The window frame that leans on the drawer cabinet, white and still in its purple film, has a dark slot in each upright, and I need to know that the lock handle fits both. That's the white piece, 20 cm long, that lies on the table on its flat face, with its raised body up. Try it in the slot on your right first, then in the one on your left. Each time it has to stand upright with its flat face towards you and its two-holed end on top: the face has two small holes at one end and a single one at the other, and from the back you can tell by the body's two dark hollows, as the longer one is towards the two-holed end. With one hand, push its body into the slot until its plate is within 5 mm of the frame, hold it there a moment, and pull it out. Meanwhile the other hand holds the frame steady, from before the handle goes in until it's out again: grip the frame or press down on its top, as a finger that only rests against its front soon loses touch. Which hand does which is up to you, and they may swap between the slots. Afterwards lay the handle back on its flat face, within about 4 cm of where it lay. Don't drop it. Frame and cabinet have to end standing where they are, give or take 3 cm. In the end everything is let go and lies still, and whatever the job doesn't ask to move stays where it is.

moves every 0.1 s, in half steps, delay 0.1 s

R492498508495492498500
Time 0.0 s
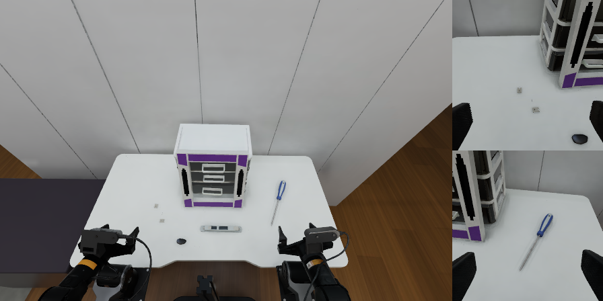C550 R565669309496548588600494508100 L420668307513549586599492490099

R487498515491486495500
R478496525485478491500
R471492533484472488500
R463490540485466485500
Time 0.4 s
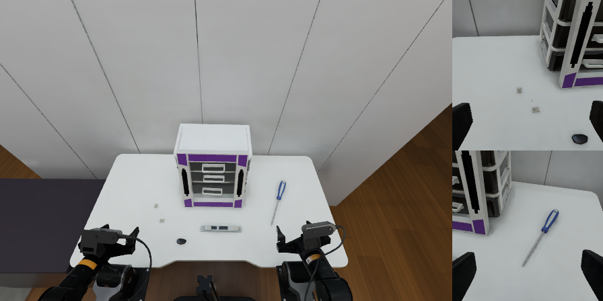C550 R562670312490556582598493517100 L420668307513549586599492490099

R457492545484460483500
R450496551482458484500
R446500550482458484500
R441506550482458484500
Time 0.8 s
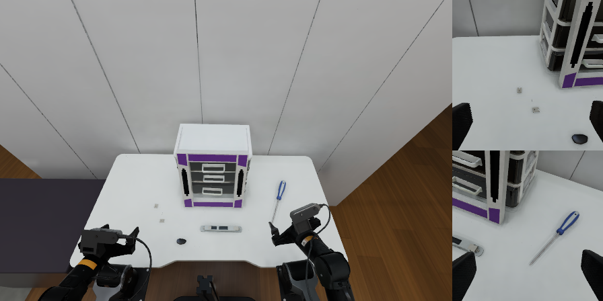C550 R555671318478567571591488540100 L420668307513549586599492490099

R439510549484456483500
R435516546484458483500
R435522546486456482500
R428528541485456485500
